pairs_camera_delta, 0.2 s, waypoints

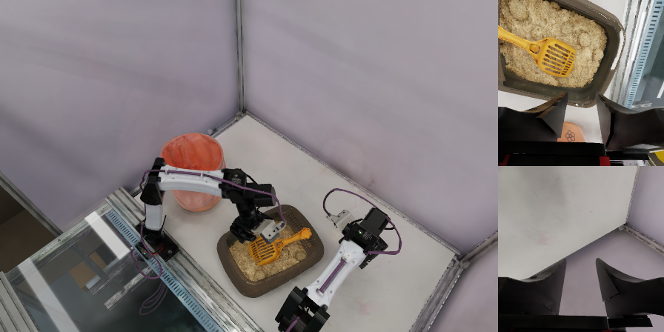R 384 277 1031, 34 29 90, 74 -67 -7, 51. L 0 232 1096, 23 84 49, -68 50 -53, 50. Camera 1200, 0 -61 -79

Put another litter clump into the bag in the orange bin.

R: position x=+0 y=-1 z=+0 rotation rx=+0.3 ry=-0.4 rz=-0.1 grip=-1 | L: position x=+28 y=+58 z=-9 rotation rx=-6.5 ry=+20.7 rz=+13.2 grip=+1
